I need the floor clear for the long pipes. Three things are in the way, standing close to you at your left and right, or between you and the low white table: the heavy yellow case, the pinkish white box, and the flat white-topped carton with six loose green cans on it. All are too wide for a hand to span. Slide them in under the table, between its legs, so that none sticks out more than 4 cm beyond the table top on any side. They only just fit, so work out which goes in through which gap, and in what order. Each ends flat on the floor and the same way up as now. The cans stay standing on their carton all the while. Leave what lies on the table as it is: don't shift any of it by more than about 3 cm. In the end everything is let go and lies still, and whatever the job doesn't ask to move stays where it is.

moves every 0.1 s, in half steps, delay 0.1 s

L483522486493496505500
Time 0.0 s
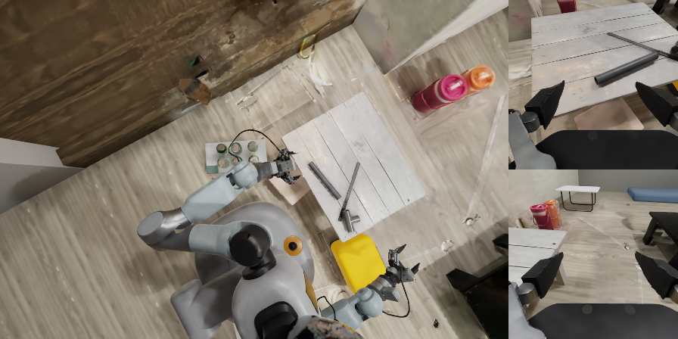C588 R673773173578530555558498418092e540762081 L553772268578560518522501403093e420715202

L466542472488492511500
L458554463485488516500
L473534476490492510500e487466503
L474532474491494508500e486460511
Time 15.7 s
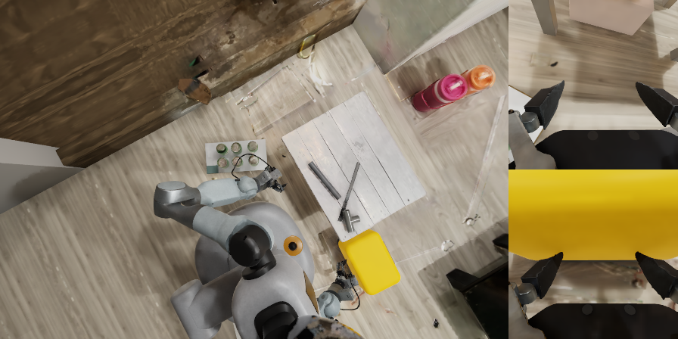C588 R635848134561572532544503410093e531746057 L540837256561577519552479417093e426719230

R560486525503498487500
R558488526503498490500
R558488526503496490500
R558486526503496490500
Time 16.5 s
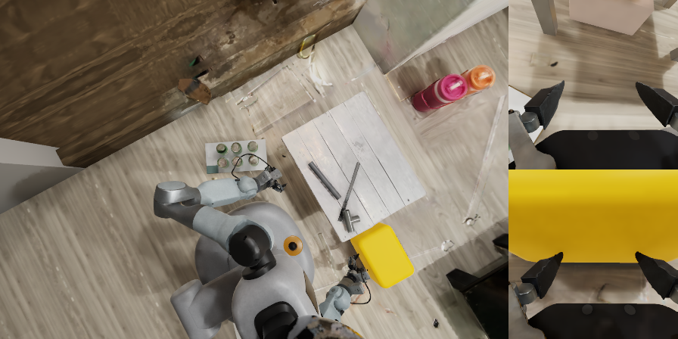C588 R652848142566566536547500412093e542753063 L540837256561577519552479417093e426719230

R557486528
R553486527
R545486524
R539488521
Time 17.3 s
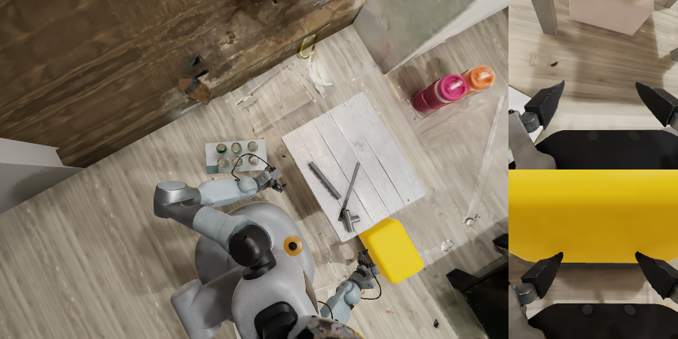C588 R664847148566566536548500412093e550758069 L540837256561577519552479417093e426719230

R526486516
R524486514
R526486513
R521486512
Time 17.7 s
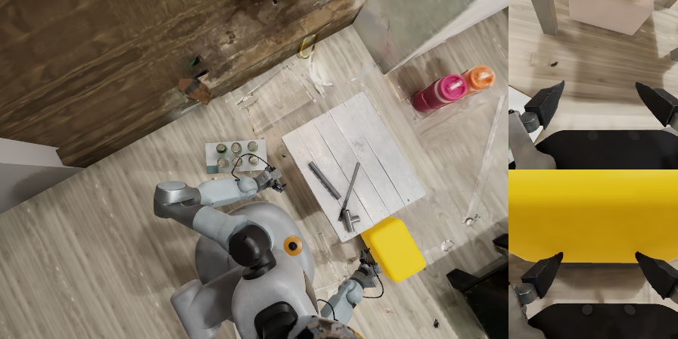C588 R666847149566566536548500412093e552759071 L540837256561577519552479417093e426719230

R515486510
R512488507
R512488507
R512488507
R511488506
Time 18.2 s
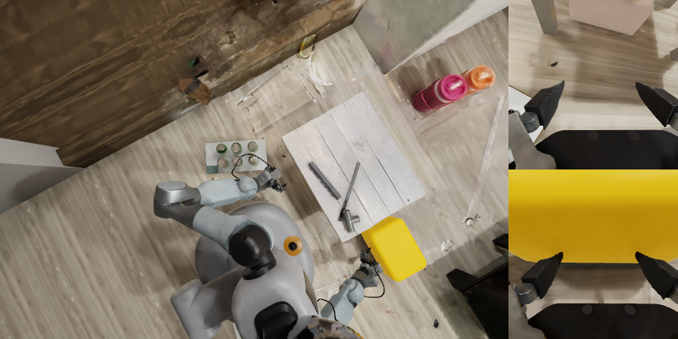C588 R667847150566566536548500412093e553759071 L540837256561577519552479417093e426719230

R509488505
R509488505
R509488505
R509488505
R509488505
R509488505
R509488505
R509488505
R509488505
R509488505
R498486478507506503500
R489484450514514508500
R481492425513518513500
R481502451505510509500
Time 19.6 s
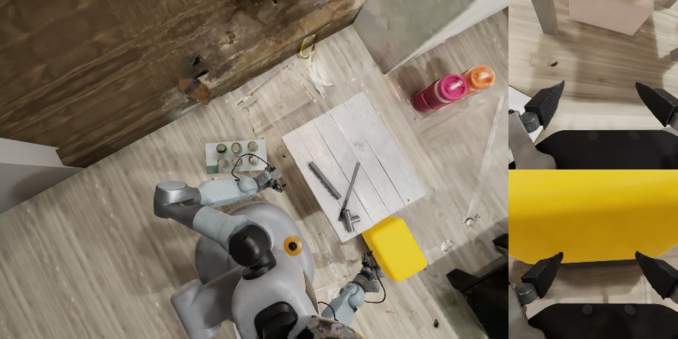C588 R666845144566566536542508410093e550758069 L540837256561577519552479417093e426719230

R493498451508512512500
R499496438518522519500
R510498424518526522500
R517500431518526522500
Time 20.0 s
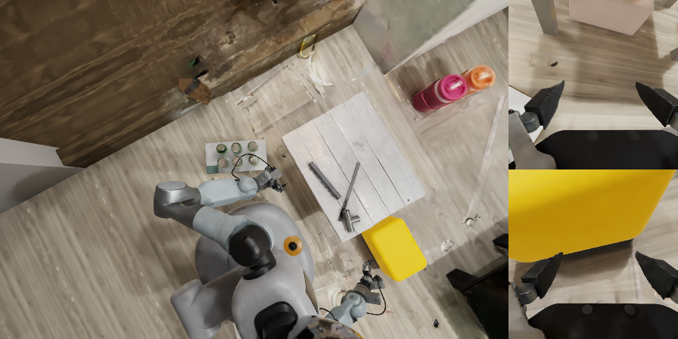C588 R665844133562570535529521407093e546756066 L540837256561577519552479417093e426719230

R520500437518526522500
R520500437520526524500
R523498436520526524500
R524500435518528522500e523494488
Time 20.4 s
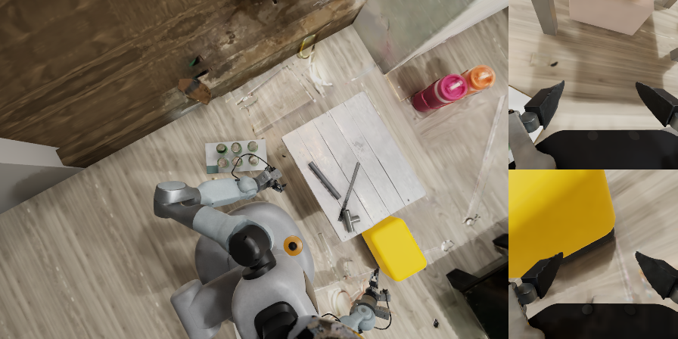C588 R669844122556575535507537408093e547756067 L540837256561577519552479417093e426719230

R525500438518528522500e529490480
R522502438517524524500
R527500447518526522500
R532500454518528522500e541496497
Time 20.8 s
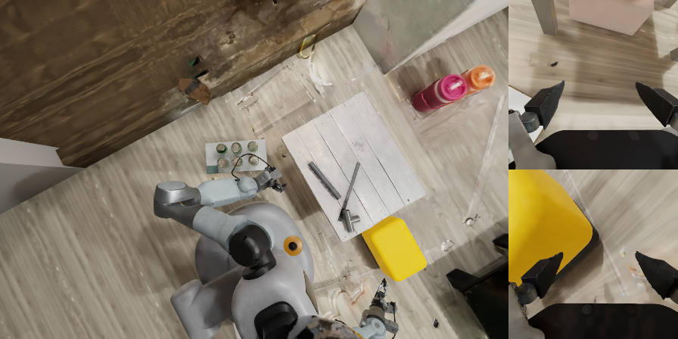C588 R674844111550579536483549415093e552755066 L540837256561577519552479417093e426719230

R537502470518526522500e552494496
R541504474515524523500
R548504495520526524500
R556502504521528522500e574500523
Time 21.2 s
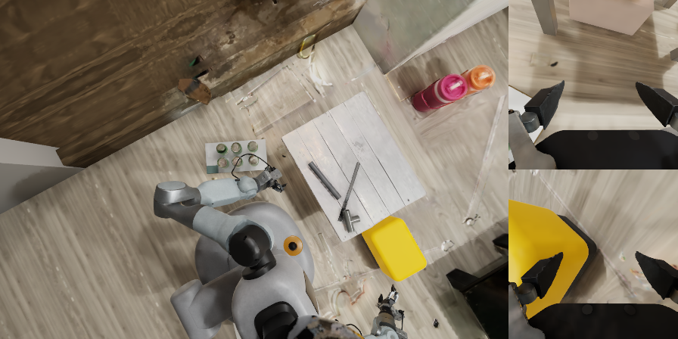C588 R682843106544582538459555427093e562756068 L540837256561577519552479417093e426719230

R560502518518526522500e582494525
R562506522517524524500
R541504520511514514500
R536504522511512512500
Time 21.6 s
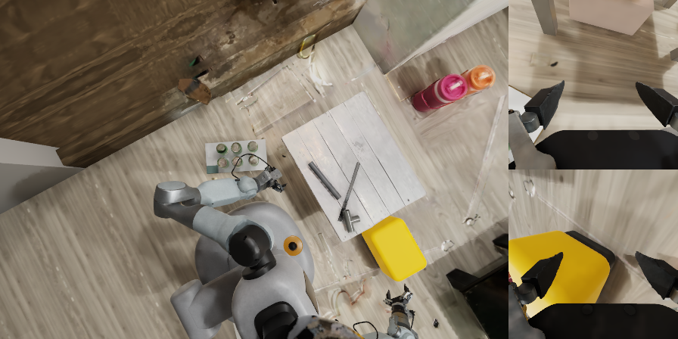C588 R694843110539582541440557444093e578756075 L540837256561577519552479417093e426719230

R541508528513516516500e569478517
R555500537513516516500e579472517
R542508521504510511500
R531510519502506507500
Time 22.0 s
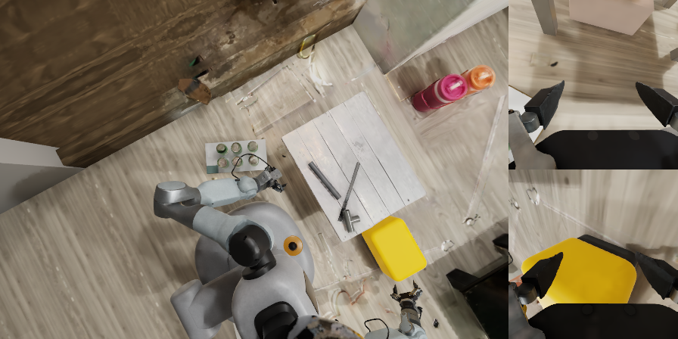C588 R703843116536582545430555455093e590752079 L540837256561577519552479417093e426719230

R522510520503504505500
R519504518e532482505
R513504513502502504500e527482499
R507508503
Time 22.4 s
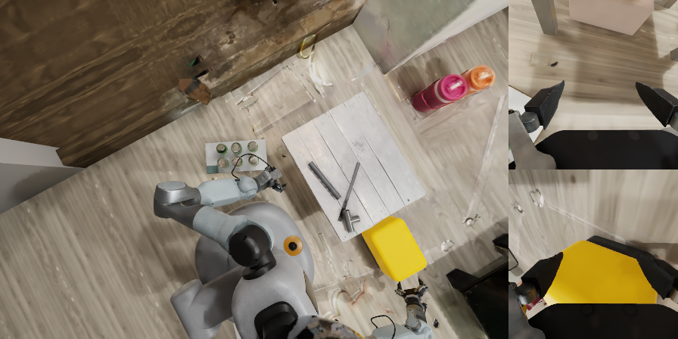C588 R709843121535582546427554458093e597750084 L540837256561577519552479417093e426719230

R509506505500502503500
R508506506
R507504508500502503500
R507504508e518486499
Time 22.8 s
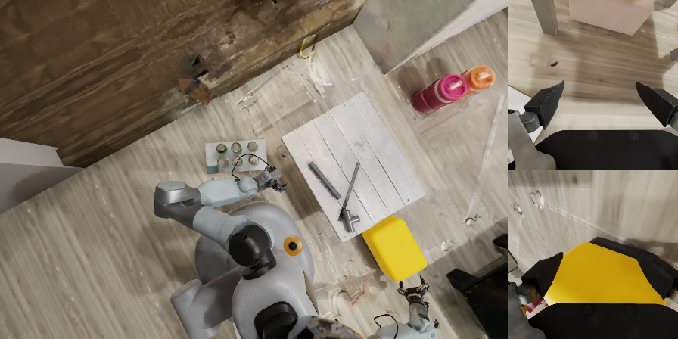C588 R711843122534582546426553459093e601748085 L540837256561577519552479417093e426719230

R503504505e515486491
R498506496
R497506495
R497504497
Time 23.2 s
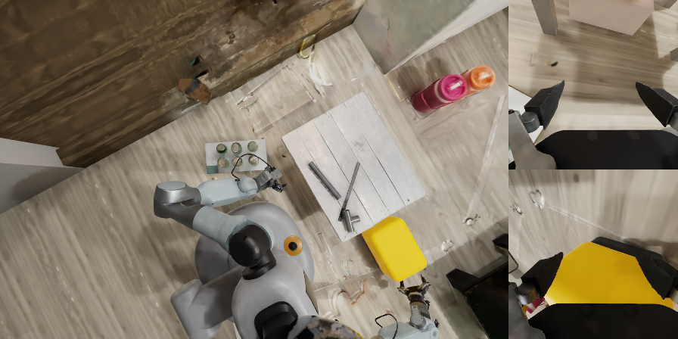C588 R712843124534582545425553460093e603746085 L540837256561577519552479417093e426719230

R497502497
R497502497
hold
hold
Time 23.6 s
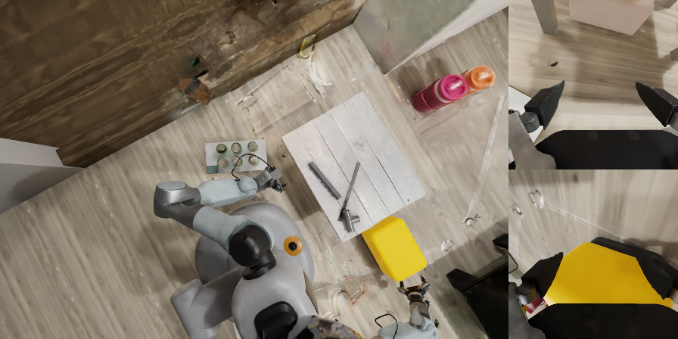C588 R712844123534582545425553460093e603746085 L540837256561577519552479417093e426719230

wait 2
R493504515502496501500
R488508531502492501500
R487510538500494500500
R485508537
R485504531
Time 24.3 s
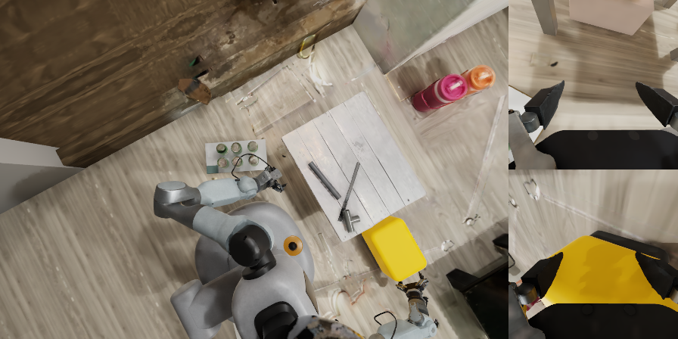C588 R710845128532582547426553458093e603747086 L540837256561577519552479417093e426719230

R486502527502498501500e496500492
R490498528502496501500e502494491
R486500533502494501500
R482500545502494501500
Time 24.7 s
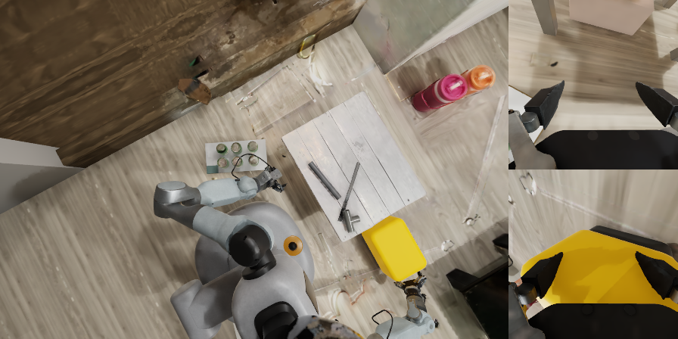C588 R708845131532583546426552457093e602747085 L540837256561577519552479417093e426719230

R479502552503492503500
R474502561505492504500
R473502565505492504500
R472500567505492504500
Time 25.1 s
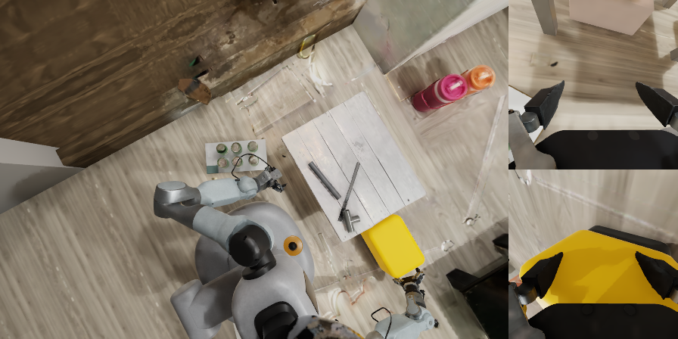C588 R706846136529584547426551455093e601748086 L540837256561577519552479417093e426719230

R470500569505492504500e502502507
R469500570505492504500e502500507
R470500569503490503500
R470500566502490504500
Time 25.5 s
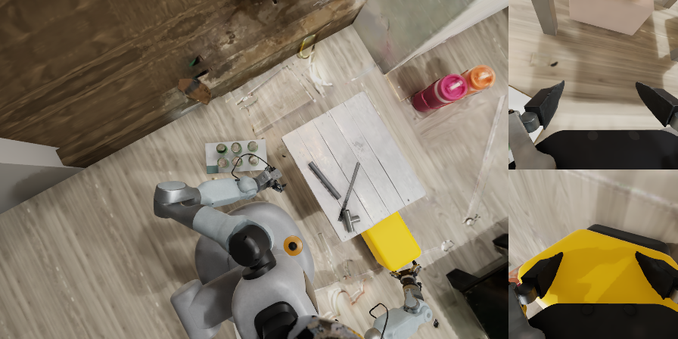C588 R701846145526584548426549454093e601748087 L540837256561577519552479417093e426719230

R466500570503492505500
R465498572505494504500
R463498571505494504500
R462498567506494505500
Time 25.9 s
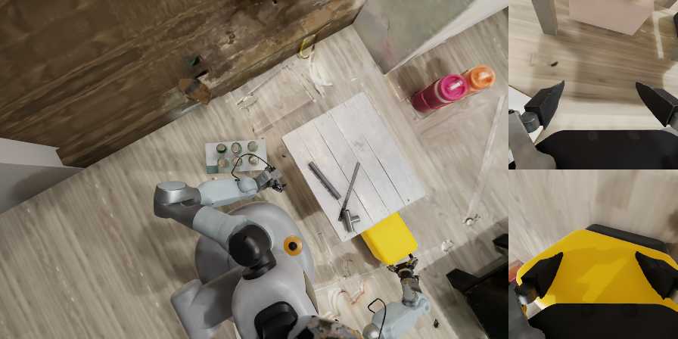C588 R697846153522584549426547452093e600750089 L540837256561577519552479417093e426719230

R460500568506496505500
R459500567505498504500
R458498569505496504500
R458498569505496504500
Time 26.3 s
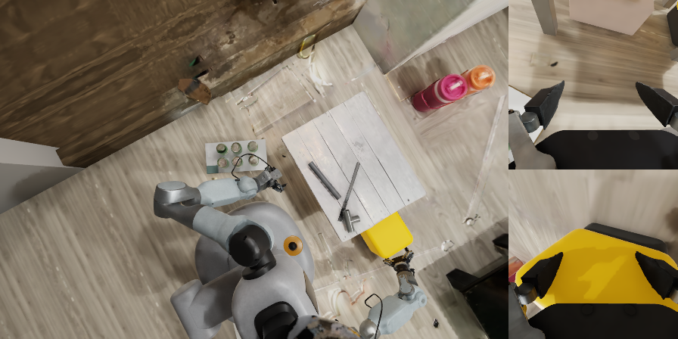C588 R691847162520584550425546452093e598752091 L540837256561577519552479417093e426719230

R457498566503498505500
R456498564505500507500
R457498566506500505500
R457500566506498505500
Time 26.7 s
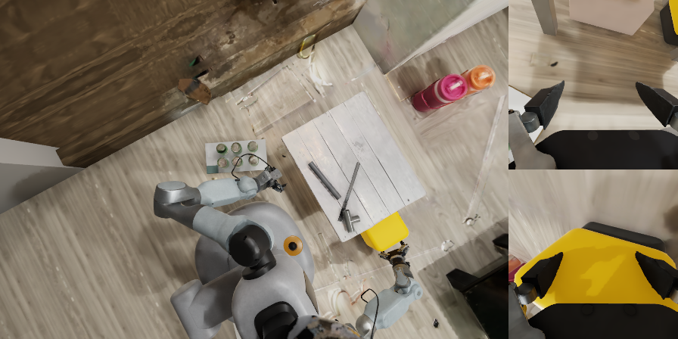C588 R685847170518585550423544453093e595754093 L540837256561577519552479417093e426719230

R457498566505498504500
R460498565505498504500
R459498567505498504500
R460498568505496504500
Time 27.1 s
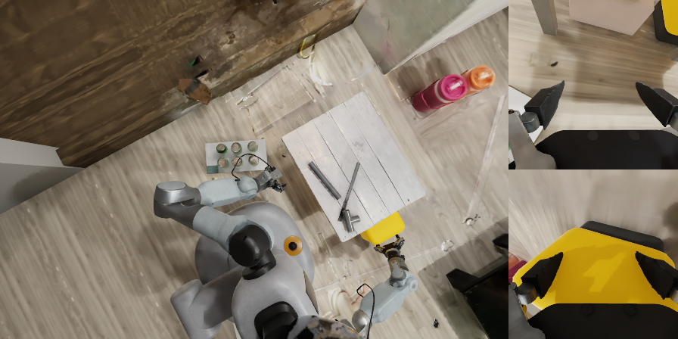C588 R680848178517585551422542455093e593756096 L540837256561577519552479417093e426719230

R462496569505496504500
R462496569503496505500
R465494569505494504500
R465494569505494504500
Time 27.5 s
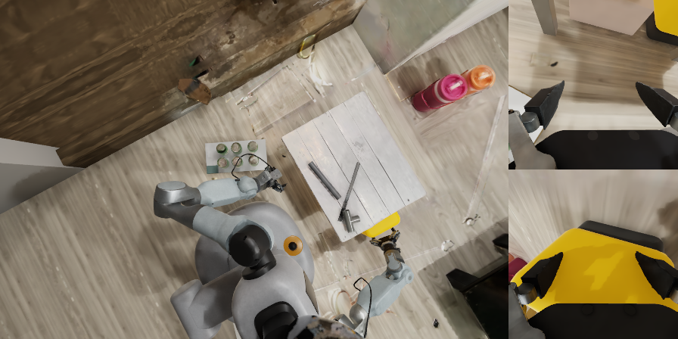C588 R674848187514585551421541455093e591758101 L540837256561577519552479417093e426719230

R464496566505496504500
R466496565505498504500
R464496566503496505500
R466496565503496505500
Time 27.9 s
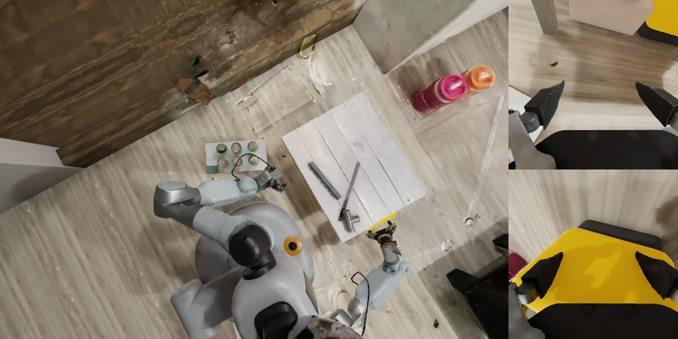C588 R669849196512585552420539454093e591759105 L540837256561577519552479417093e426719230

R469494560505496504500
R470494553503496503500e507498513
R477494541e509496505
R481492536504496501500
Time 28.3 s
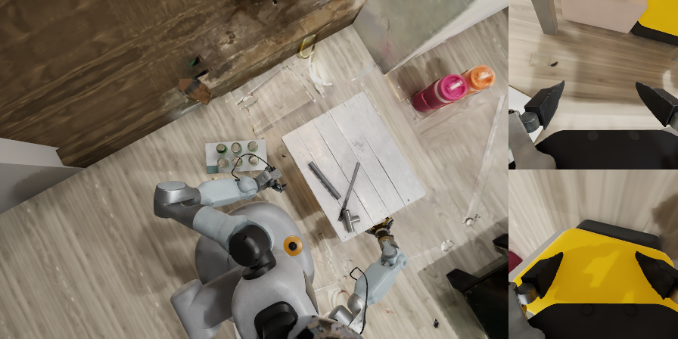C588 R666849203510585552419537454093e591759108 L540837256561577519552479417093e426719230

R482494532504496501500
R480494535504496501500
R477494541503496503500
R476494542505496504500e510496510
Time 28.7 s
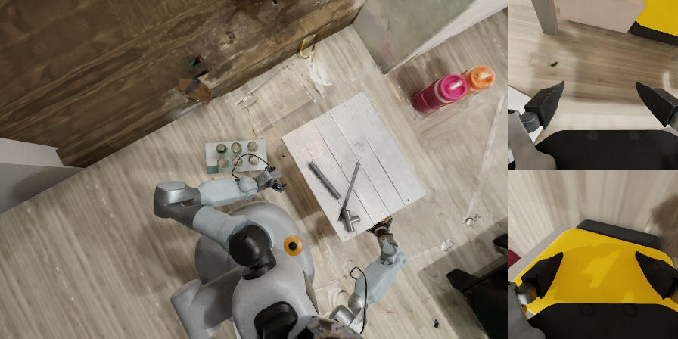C588 R665849204510585552420537454093e592758109 L540837256561577519552479417093e426719230

R476492542505496504500e511494506
R481494533
R487494523
R488494521
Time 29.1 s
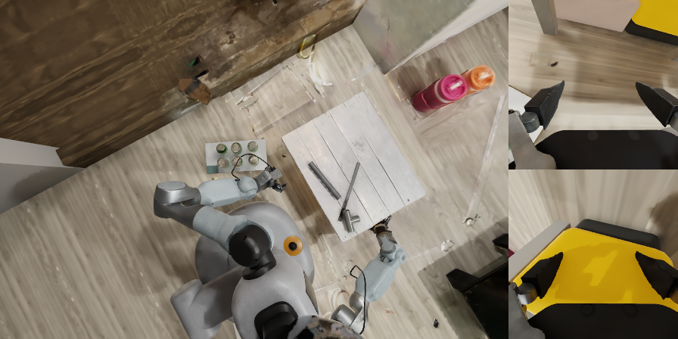C588 R663849208508585552419536454093e594758109 L540837256561577519552479417093e426719230

R488494521
R486494520
R486494520
R486494520
R488494521
R486494520
R486494520
R486494520
R486494520
R486494520
R486494520
R499490494 L486486504492490504500
R514484467 L472470509483482505500
R523484452 L477462510483484505500
R531484440 L474462510485484506500
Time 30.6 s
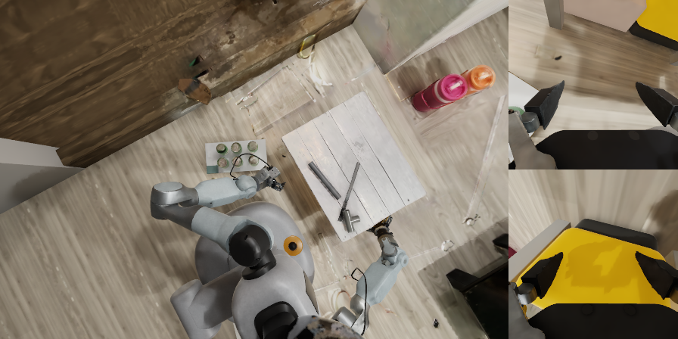C588 R664847204507584553420537453093e594757106 L537833257557580518559475424093e424716229

R526482439 L473460511483482505500
R525480443 L474464510485484506500
R523464436 L467458512482480506500
R518448430 L462450513477474507500
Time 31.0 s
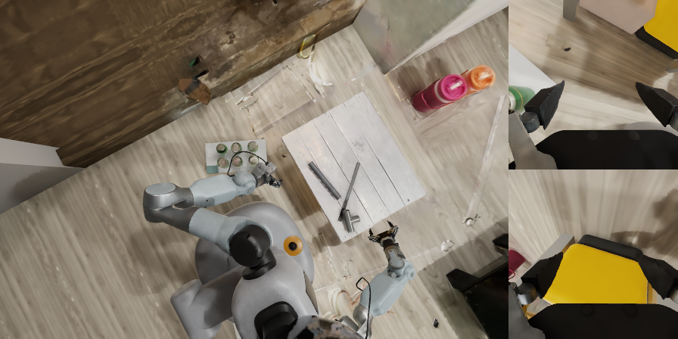C588 R669843192507584553420536453093e595755098 L531826259551585515570469435093e421709227

R517442431 L460454514479476506500
R510444444 L467458515483480505500
R505452458 L467468512485482506500
R508452455e485498467 L465472515488480506500e493452515
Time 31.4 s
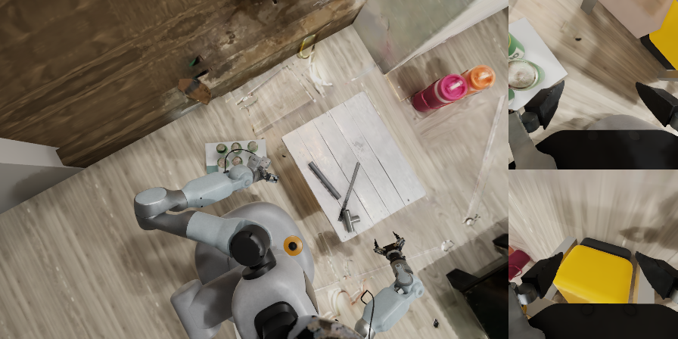C588 R671833179507584553420536453093e594753087 L523818262545589509580464453093e418702224

R505448453e482498468 L460474514485478506500e492442522
R508450455 L460478511487482507500
R506470477 L451476517485478506500
R502490494 L438474519483472505500e491444495
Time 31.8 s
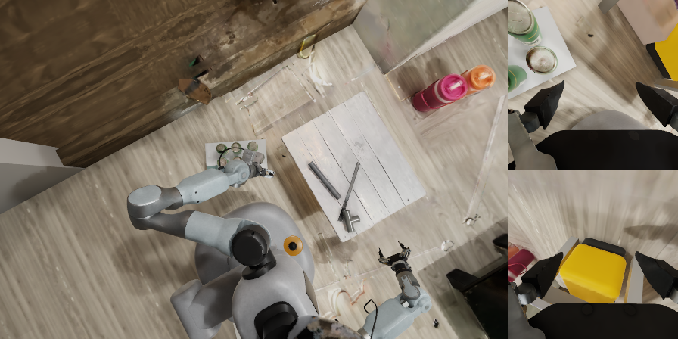C588 R673824170507584553420537453093e592752081 L516813264541591506588463470093e416694225

L454486519492482504500e497444516
Re490510512 L452494518492482507500
Re489512514 L441492519486474504500
L445494520492478504500e498462499
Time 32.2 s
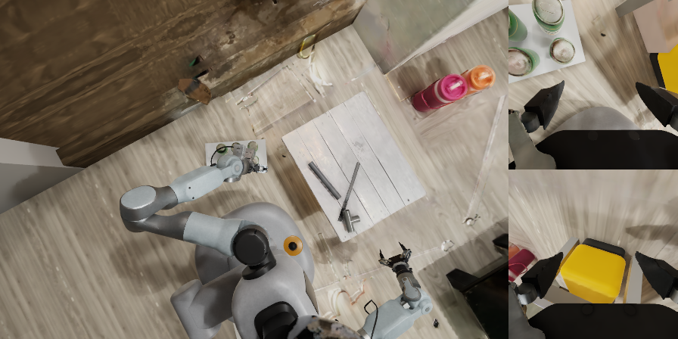C588 R672824170507584553420537453093e591752081 L506809267538592504592463488093e415686225

L441498522493478505500e501456506
L435498520489474504500
L438500522492478504500
L437502521492478507500
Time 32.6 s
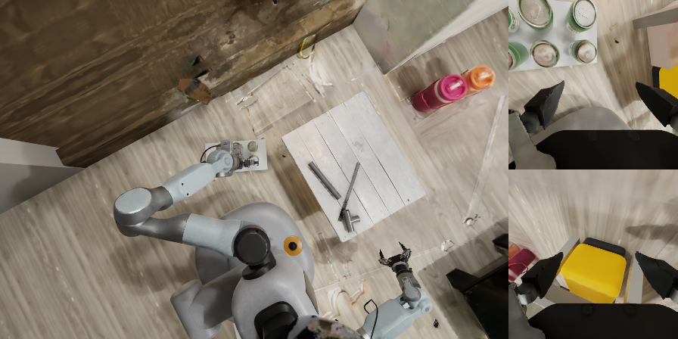C588 R673824170507584554420537453093e591753081 L495809271535594504593465506093e415679223

L433500523491472505500e500472497
L440500521492476504500e501474498
L437500521492478504500
L433498523491474505500
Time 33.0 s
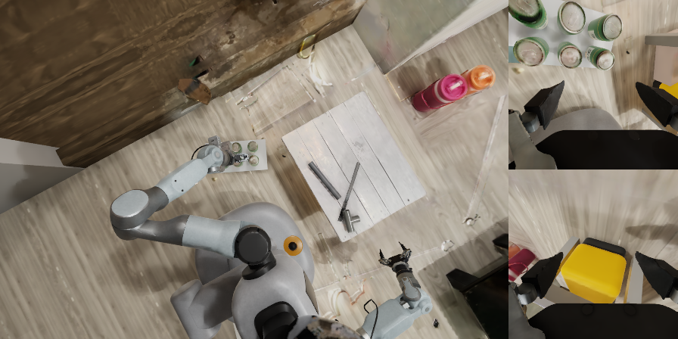C588 R673824170507584553420537453093e590753082 L484808274533594503592468523093e415675221

L436500523492476507500
L440500521492476504500
L431500522489472504500
L435500520492478507500
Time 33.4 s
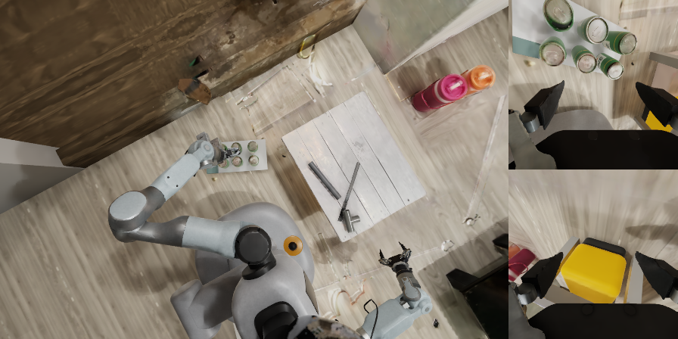C588 R672824170507584553420537453093e590753082 L472808278530595502587472541093e415674220

L437504521493476505500e497514482
L434508518490470502500e495524478
L445508517493476502500
L445512517493476502500
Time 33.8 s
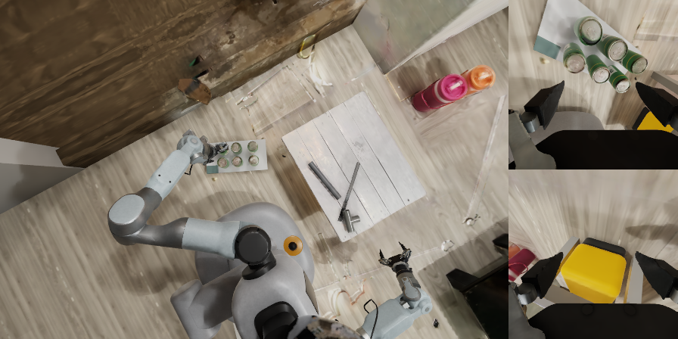C588 R672824170507584553420537453093e590753082 L460809281527596500578478558093e414676218

L439516515492470501500
L446516510493478502500e495534481
L447520509493476502500e494546475
L445526514493468499500
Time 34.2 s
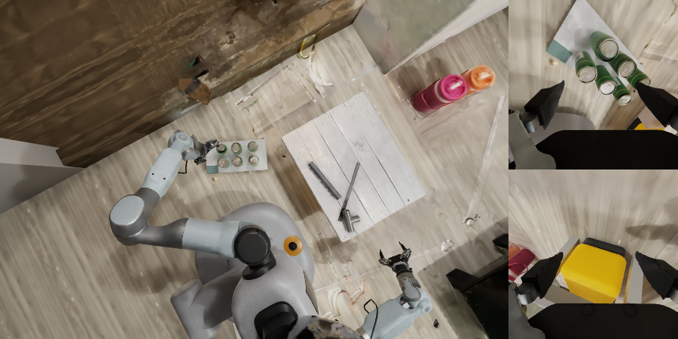C588 R672824170507584553420537453093e590753082 L450812283526596499568482571093e414680216

Re495506506 L451522509496476502500
Re495506506 L458526510496476499500
L450534508493470499500e515610453
L459528506496474499500e515594459
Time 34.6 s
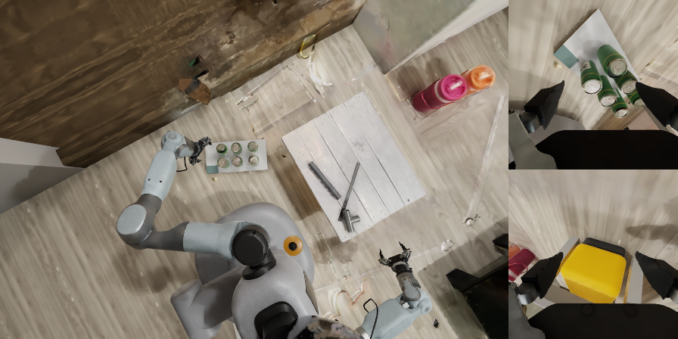C588 R672824170507584553420537453093e590754082 L441817284526597499554486583093e414694209

L461530507496474499500
L454538509494470498500
L456532500496476499500e521564486
L459538500496474499500e524566486
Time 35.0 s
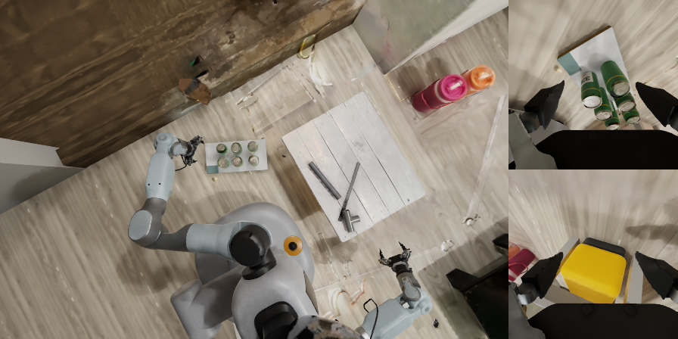C588 R672824170507584553420537453093e590754082 L432824285527596500538489592093e417708205

L458548505494470498500
L463540501493476499500
L468546498493478499500e530562504
L476560501494476498500e542580505
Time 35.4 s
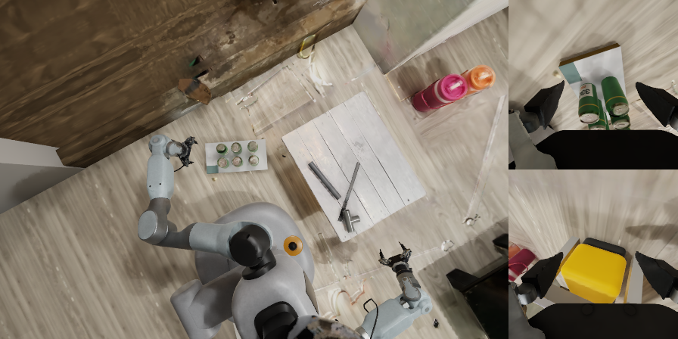C588 R673824170507584554420537453093e590754083 L425831286527596501522493597093e421719205

L480566499495472496500
L483566496494476501500
L491572498494482501500e542560521
L501572498496484499500e548564523
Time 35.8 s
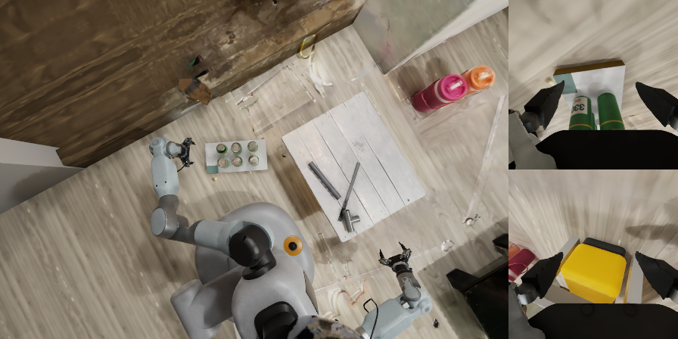C588 R672824170507584553420537453093e590754083 L421844286527596502506496600093e428730208

L503548500497486497500
L498540496497490500500
L498538499499492502500
L504538498498492499500e529528515
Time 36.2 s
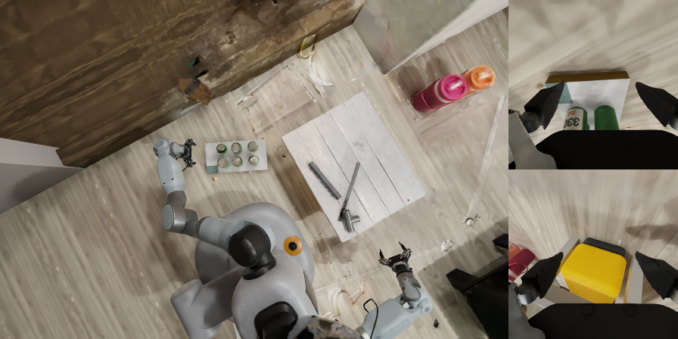C588 R672824170507584553420537453093e590754083 L422854286527596502498498600093e434738211

L500532497498494499500e527526514
L504524498498494499500
L500520497
L500516500500496500500
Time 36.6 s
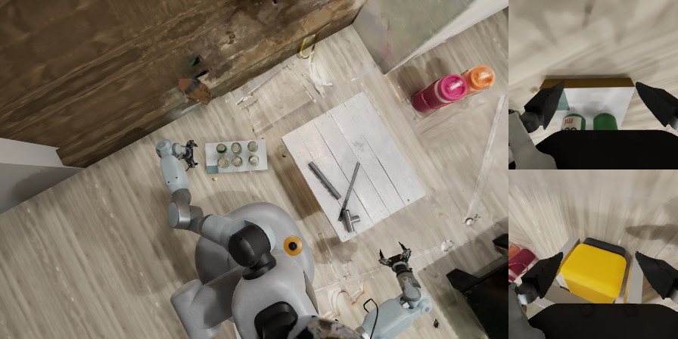C588 R672824170507584553420537453093e590754083 L422860286527596502495499600093e438742214

L501516498
L501516496498496499500
L501514498
L502512501
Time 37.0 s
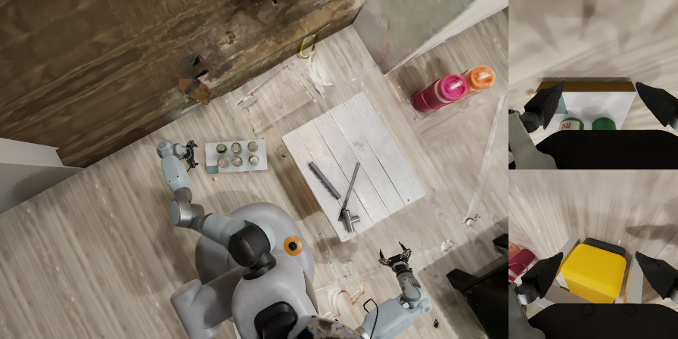C588 R672824170507584553420537453093e590754083 L422862286528596503492499600093e439743216

L501508498
L500504497
hold
hold
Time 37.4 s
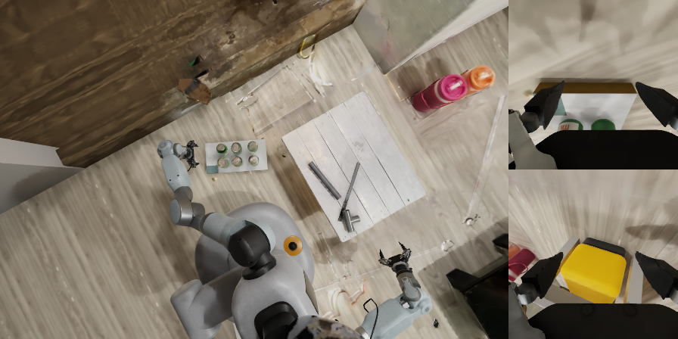C588 R672824170507584553420537453093e590754083 L422863286528596503492500600093e440744217

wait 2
L517526504
L534550509
L533544506
L527526501
L527516501
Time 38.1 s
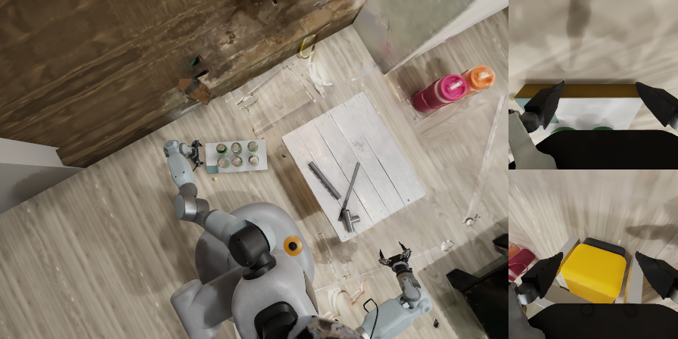C588 R672824170507584553420537453093e590754083 L427870288528596503492499600093e444746220

L533510506
L528504510
L530500514
L539500519
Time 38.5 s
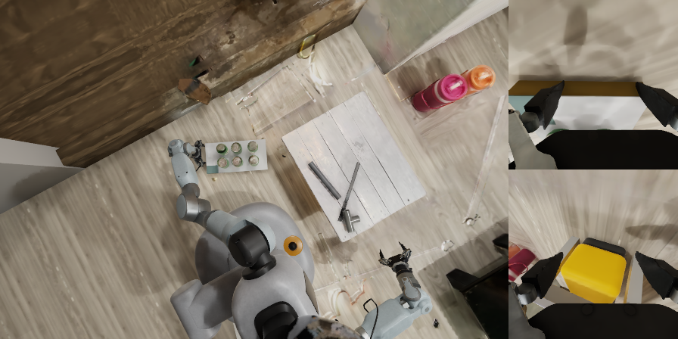C588 R672824170507584553420537453093e590754083 L430872288526597502492500600093e445747220

L550498525502506494500
L557498528503508493500
L560498531502510491500
L557498528502510491500
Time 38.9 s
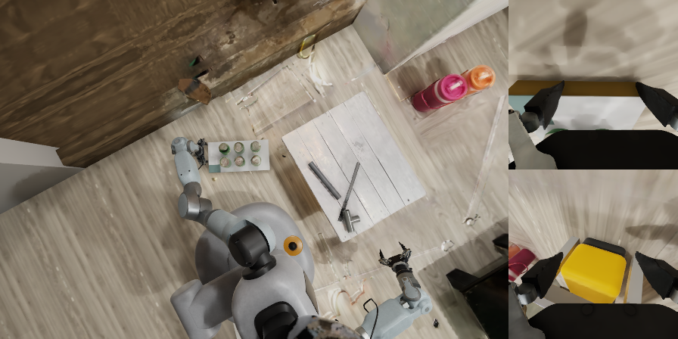C588 R672824170507584553420537453093e590754083 L435872290526596501495501600093e446748221

L555498527502510494500
L552500521502510494500
L556500522501512493500e506500521
L556498522501512493500e508498522
